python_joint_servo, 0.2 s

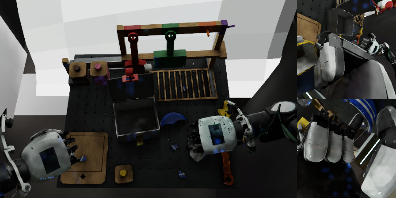R joints -39 -64 87 -78 80 -25, 372 -164 36, -52 14 -85, 8 -97 -21, 26, tips 51 105 74, 54 54 78, 28 80 14, 41 79 -2, 54 79 -14. L joints 27 -15 36 85 -32 26, 340 235 151, 0 1 -100, 42 -91 -1, 46, tips 38 -110 75, 38 -37 78, 23 -73 15, 37 -72 0, 53 -72 -12. Camera 147 -12 851, 43 0 -90, -4 -100 -2
right.servo_j([-0.681, -1.114, 1.514, -1.363, 1.393, -0.440])
right.gripper.move(0.026)
right.move_thumb(0.051, 0.105, 0.074)
right.move_index(0.054, 0.054, 0.078)
right.move_middle(0.028, 0.080, 0.014)
right.move_ring(0.041, 0.079, -0.002)
right.move_little(0.054, 0.079, -0.014)
left.servo_j([0.474, -0.263, 0.632, 1.484, -0.559, 0.452])
left.gripper.move(0.046)
left.move_thumb(0.038, -0.110, 0.075)
left.move_index(0.038, -0.037, 0.078)
left.move_middle(0.023, -0.073, 0.015)
left.move_ring(0.037, -0.072, 0.000)
left.move_little(0.053, -0.072, -0.012)

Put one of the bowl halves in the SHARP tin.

right.servo_j([-0.690, -1.130, 1.530, -1.358, 1.397, -0.445])
right.gripper.move(0.024)
right.move_index(0.054, 0.055, 0.078)
left.gripper.move(0.000)
